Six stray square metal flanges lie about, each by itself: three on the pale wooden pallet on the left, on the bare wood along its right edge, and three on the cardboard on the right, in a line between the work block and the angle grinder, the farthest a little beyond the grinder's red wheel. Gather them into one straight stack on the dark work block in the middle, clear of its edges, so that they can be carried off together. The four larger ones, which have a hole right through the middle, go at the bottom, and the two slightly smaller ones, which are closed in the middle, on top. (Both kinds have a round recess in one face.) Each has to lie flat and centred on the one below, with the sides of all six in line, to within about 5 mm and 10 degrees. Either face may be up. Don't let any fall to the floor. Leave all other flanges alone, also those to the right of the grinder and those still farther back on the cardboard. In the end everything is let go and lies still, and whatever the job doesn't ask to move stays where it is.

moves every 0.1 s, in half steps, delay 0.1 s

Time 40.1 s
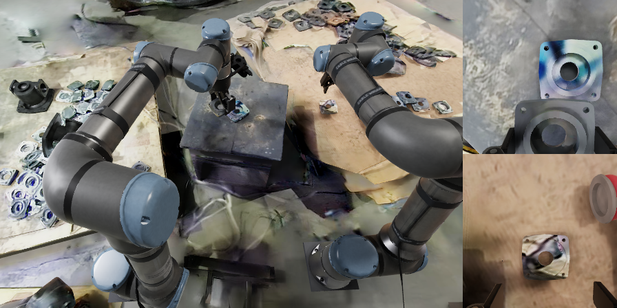C561 R601704434500600500600500500087 L488688403500600500561500421076

L527498493
L513500495
L506502499
hold
hold
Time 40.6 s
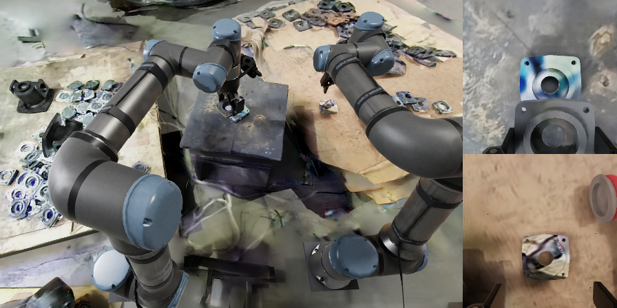C561 R601704434500600500600500500087 L493687401500600500561500421076

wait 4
R500510500 L502500504
R500520502 L507500509
R502530502 L513502511
R502540502 L517502514
R502546502 L521504516
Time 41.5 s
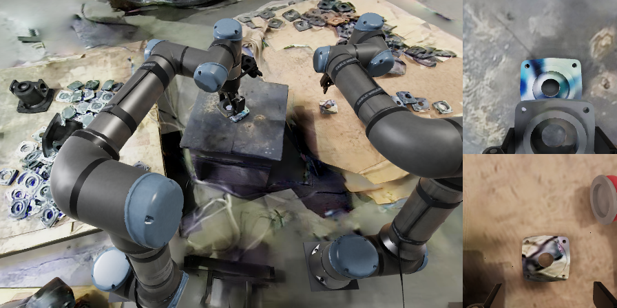C561 R601705434500600501600500500087 L494687402500600500561500421076

R502548502 L521504516
R502548500 L521506516
R502548500 L521506516
R502548500 L521508514
R502548500 L521508514
